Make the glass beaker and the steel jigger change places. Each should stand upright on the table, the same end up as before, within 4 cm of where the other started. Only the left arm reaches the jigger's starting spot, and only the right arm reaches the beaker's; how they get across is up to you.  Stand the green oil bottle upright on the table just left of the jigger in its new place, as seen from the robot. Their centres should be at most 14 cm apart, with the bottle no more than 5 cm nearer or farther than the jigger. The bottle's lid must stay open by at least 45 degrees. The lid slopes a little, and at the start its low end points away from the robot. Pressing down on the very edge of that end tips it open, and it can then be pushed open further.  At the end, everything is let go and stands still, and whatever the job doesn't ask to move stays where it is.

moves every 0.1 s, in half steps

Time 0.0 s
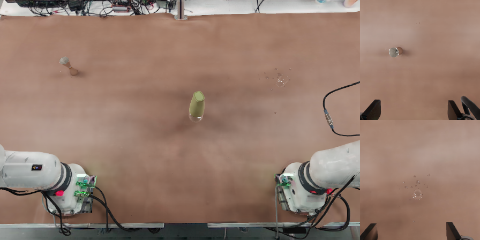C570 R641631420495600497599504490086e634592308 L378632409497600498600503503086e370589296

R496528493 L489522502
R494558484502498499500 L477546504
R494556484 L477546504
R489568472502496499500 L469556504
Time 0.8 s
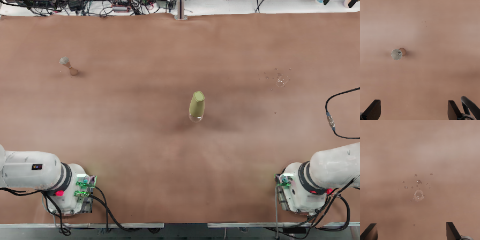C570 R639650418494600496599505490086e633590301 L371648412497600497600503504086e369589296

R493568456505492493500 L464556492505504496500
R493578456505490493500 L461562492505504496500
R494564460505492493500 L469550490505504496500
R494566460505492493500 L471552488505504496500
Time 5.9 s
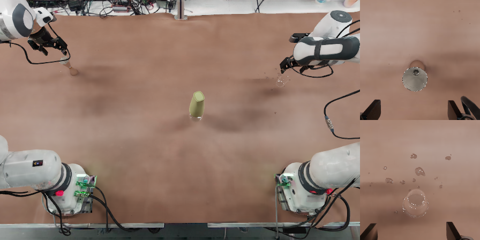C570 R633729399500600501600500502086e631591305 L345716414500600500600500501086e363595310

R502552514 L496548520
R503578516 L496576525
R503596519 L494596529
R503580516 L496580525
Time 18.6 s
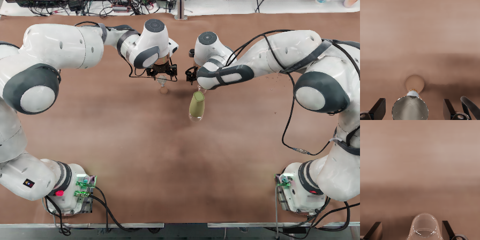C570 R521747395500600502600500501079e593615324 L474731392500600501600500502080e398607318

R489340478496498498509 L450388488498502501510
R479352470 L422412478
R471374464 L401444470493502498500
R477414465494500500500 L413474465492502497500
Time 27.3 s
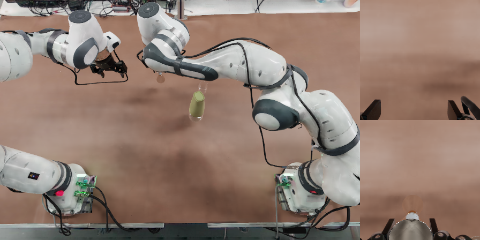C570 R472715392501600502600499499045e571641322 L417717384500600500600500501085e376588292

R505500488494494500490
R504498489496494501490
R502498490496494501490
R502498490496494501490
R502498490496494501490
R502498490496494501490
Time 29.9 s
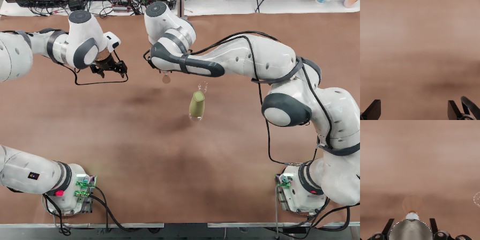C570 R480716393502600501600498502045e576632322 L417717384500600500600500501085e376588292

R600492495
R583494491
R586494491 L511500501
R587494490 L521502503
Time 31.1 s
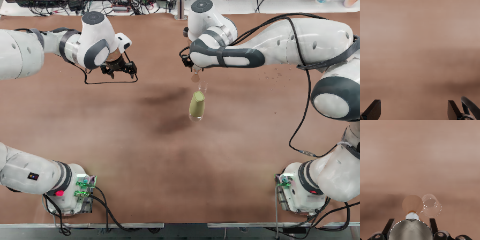C570 R517715394503600499600497502045e597607317 L429719384502600499600498500085e379590296

R589490499502500506490 L562508504
R574490499502500506490 L551506503
R578490501502500506490 L549508505
R579490499502500506490 L551508506502498506500
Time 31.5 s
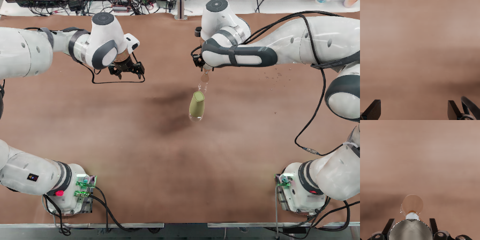C570 R529716395503600499600497502045e603602314 L438720384503600499600497501085e381591299

R586490501502500506490 L556508506502498506500
R571490502504500507490 L545506506502498506500
R574488502504500507490 L546506507501498507500
R576488502504500507490 L546506507502500509500
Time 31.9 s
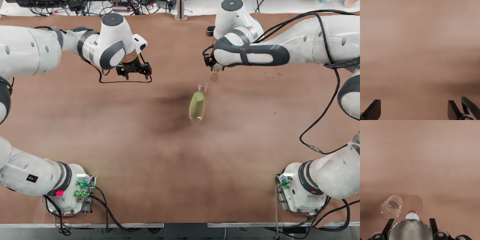C570 R541716395503600498600497502045e608598311 L446721384504600499600496502085e384593302

R588490503504500505490 L552506508502500509500
R569488503504500505490 L542506505502500509500
R572488503505500506490 L542506505502500509500
R575488503504500507490 L544506504502498509500
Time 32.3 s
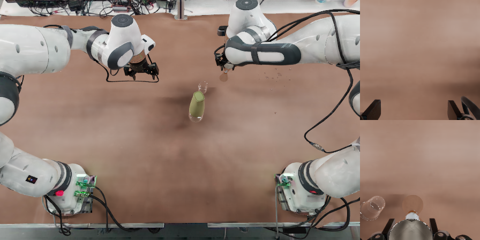C570 R553716396503600498600497502045e612595308 L454722385504600499600496501085e387595305

R585488505505500506490 L549506505501498510500
R571488504505500506490 L539504505501500510500
R571488504505500506490 L542504505501500510500
R574488502505500506490 L545506506501500510500
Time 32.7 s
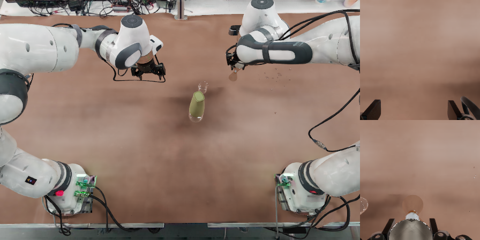C570 R565716397503600498600497502045e616593305 L461723385504600499600496501085e390597308

R583488504505500506490 L551506506501500510500
R568488504505500506490 L539504505502500509500
R572486506505500506490 L542504505504500510500
R573486507505500506490 L542506505504498510500
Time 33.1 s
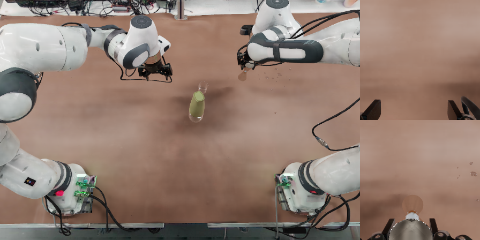C570 R577716397503600497600498502045e619592303 L469724385505600499600495501085e393600311

R583488507505500506490 L549506505502498511500
R568488507507500505490 L539504505502500511500
R570488507507500505490 L542504505502500511500
R572488506507500505490 L546506507504500510500
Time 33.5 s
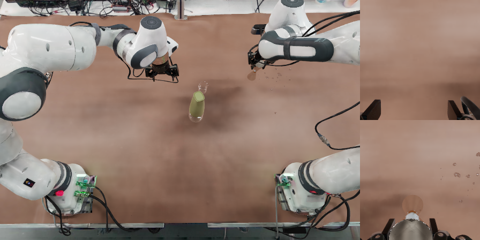C570 R589716398502600497600498502045e622590301 L476725385504600498600496501085e396603314

R582488508507500505490 L552506508504498510500
R566486508507500505490 L541504507504500510500
R569486509507500505490 L543504507504500510500
R573486507507500505490 L545504508504500510500
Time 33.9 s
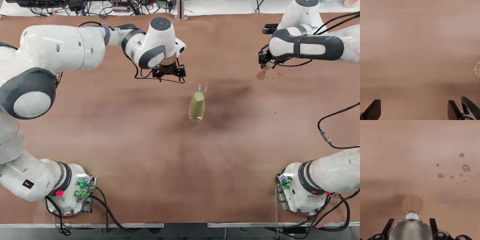C570 R600716398502600497600498502045e625590299 L484726385504600498600496501085e400606316

R583488509507500505490 L550504509504498510500
R566488508507500505490 L540504510504498510500
R569488509507500505490 L545506508504500510500
R572490509507500505490 L546506510504500510500
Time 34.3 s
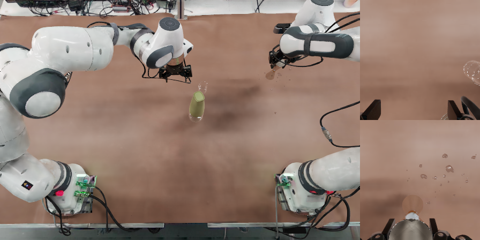C570 R612716399502600497600498502045e627589298 L492727385504600498600496501085e404610318

R582492511507500505490 L553506509505500509500
R566492511507500505490 L543504510506498510500
R566506511507500505490 L548504509506498510500
R563522511508500503490 L552506510505498512500
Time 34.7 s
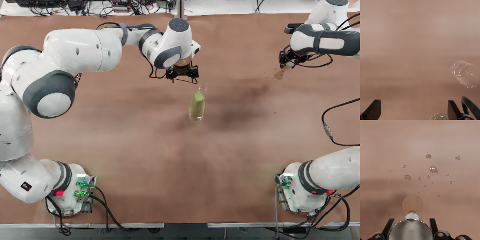C570 R624717399501600497600499502045e629589298 L499728385504600497600496501085e408615320

R564534513508500503490 L556504512506500510500
R554558513507500502490 L564506513506500510500
R543578515 L571510514506500510500
R527582519 L566508514506498510500
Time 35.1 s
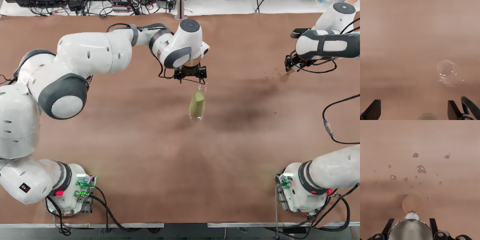C570 R632724398501600498600499502045e631590301 L509729384504600497600496501085e414621322

R514578522 L564510515506498510500
R507564523 L560508517506498510500
R504548523 L553506517508498509500
R503532521 L541504517509498511500
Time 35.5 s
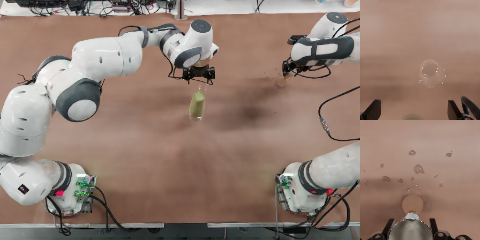C570 R633733398501600498600499502045e630592307 L518731385504600496600496501085e419629323

R501522523 L533502516509498511500
R501518523505500503490 L527500516509498511500
R500516521505500503490 L523498514509498511500
R502516520 L520498514509498511500
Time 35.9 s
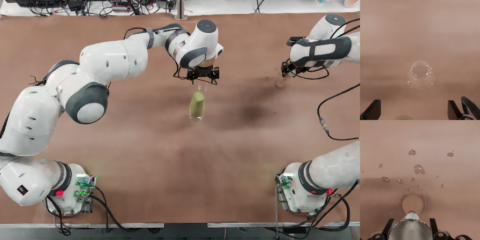C570 R633735398501600498600499502045e630593309 L523732385505600495600496501085e423634323

R503516521 L515498514509498511500
R503518521 L509496513511498512500
R503522521 L502496511511498512500
R502524520 L499494511512498511500
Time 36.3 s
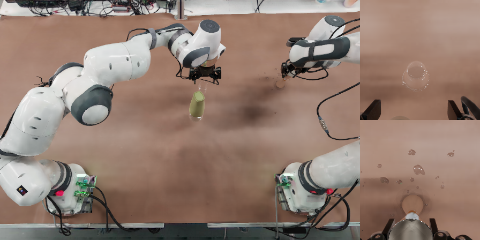C570 R633736398501600498600500502045e630593310 L525732385504600495600496501085e424637324

R502520520 L495494510511498509500
R502514520 L495494510511498509500
R500510521 L495494510511498509500
R500506521 L495494510511498509500
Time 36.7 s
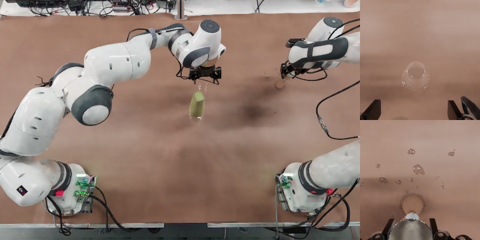C570 R633738398501600497600499502045e629594311 L525732385504600495600496501085e425637323

R500506521 L495494510511498509500
R500506521 L495494510511500509500
R500506521 L497492505508500509500
R500506521 L498494501505500506500
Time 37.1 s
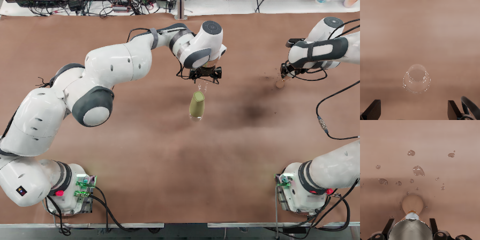C570 R633738399500600498600500502045e630594311 L525732386502600499600498501085e425638323

R499506517 L497496503502500506500
R498506513 L495498504
R498504510 L495498504
R497500508 L497500503
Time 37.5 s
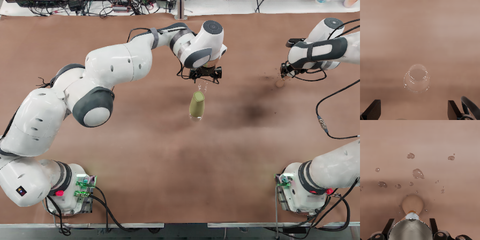C570 R634739400500600500600500502045e630594312 L525731386501600499600499501085e425638323

R497500508
R497500508
R497500508
R498500507
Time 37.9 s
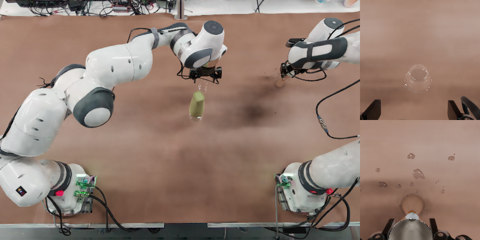C570 R634739400500600500600500502045e630594312 L525731386500600499600500501085e426638323

R498500507
R498500507
R498500507
R500500506
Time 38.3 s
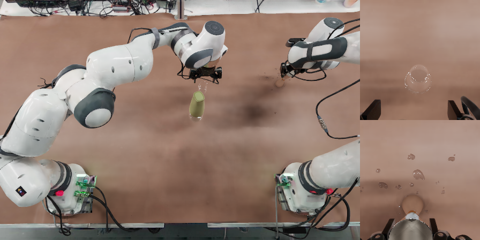C570 R634739400500600500600500502045e630594312 L525731386500600500600500501085e426638322

R500500506
R498500504
R498500504
R498500504
R498500504
R498502504500500500530 L502512506503500500500
R498506504500500500530 L504524510506500500500
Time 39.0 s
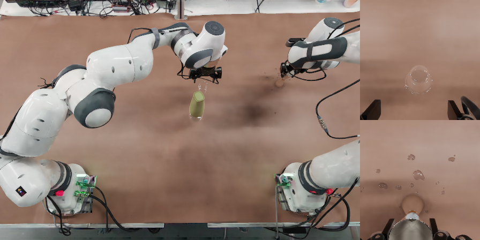C570 R634739400500600500600500502049e630594312 L524732387499600500600501501085e426639322

R498506504500500500530 L507544517510500499500
R500506503500500500522 L513560523513500497500
R500490503500500500512 L516566521512500495500
R500474500 L513566518510500496500
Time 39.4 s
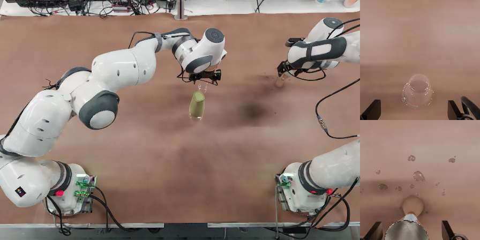C570 R633739401500600500600500502076e630595312 L525740389498600505600502502085e428642323

R500458500 L511560512506500498500
R500444494 L509552511
R500418482497500500506 L511542509
R500396473497500500506 L511536509
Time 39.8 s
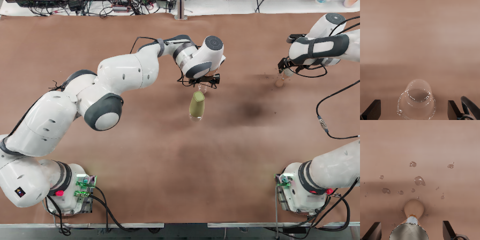C570 R633734403499600501600501502081e630594310 L524748389498600505600502501085e429647323

R502408469496500498505 L511524509
R505412466 L511522509
R508418464 L511520509
R511442467 L509514508503500495460
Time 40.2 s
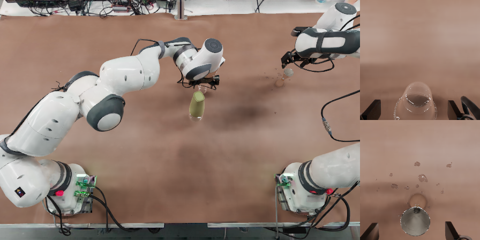C570 R632723403498600501600502502083e631590303 L525751390498600505600502502085e430649323

R513460470498502494500 L509510508503500495460
R515476471498502494500 L509506508503500495460
R515484471496502493500 L508502506502500496460
R515488471496502493500 L508502506502500496460
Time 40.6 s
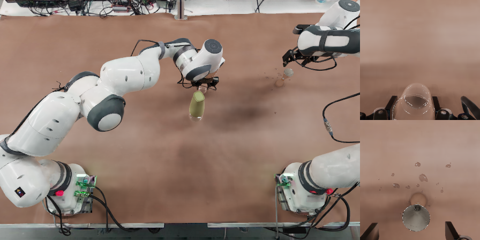C570 R632720403497600502600503502083e631590301 L525752390498600506600502501047e430650323

R513488470496500493500 L507502505502500496460
R513488470496500493500 L507502505502500496460
R515488471496500493500 L507502505502500496460
R515488471496500493500 L507502505
R515488471496500493500 L507502505
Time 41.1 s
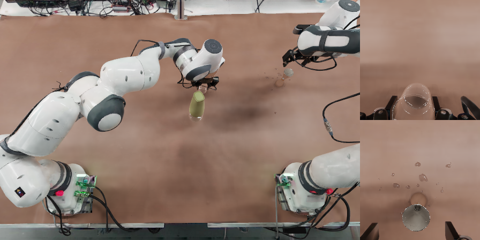C570 R632720402497600502600503502083e631590301 L525752390499600506600501501047e430650323

R515488471496500493500 L507502505
R515488471496500493500 L503502503
R512486474498502494500 L501482502
R508486479 L500464500
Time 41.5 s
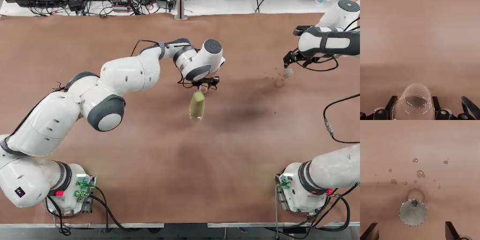C570 R633720400499600500600501503083e631589299 L526752391500600507600500501047e430650323

R505488488 L500452500
R503494492 L497454497
R503498495 L493452492
R505498496 L489456491
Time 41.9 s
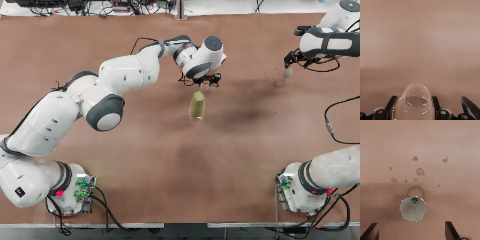C570 R633719399499600500600501503083e631589298 L528747392502600508600498502047e429648323

R503498497 L487458488
R504498499 L484462485495500504490
R504498499 L485462483495500504490
R504498499 L484464482495500504490
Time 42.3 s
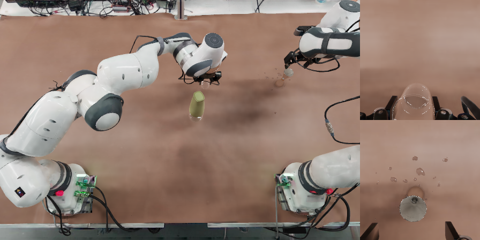C570 R633719399499600500600501503083e631589298 L528744393502600509600498502047e429647323

R504498499 L484464482494500505490
R504498499 L483468480494500505490
L484474482494500505490
L487478482495500504490
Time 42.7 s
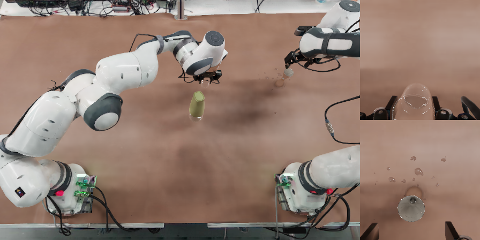C570 R634719399500600500600500502083e631589298 L527741393501600509600499502047e429646323

L487482482495500504490
L487484482
L487484482
L487484482
L485484483495500504490
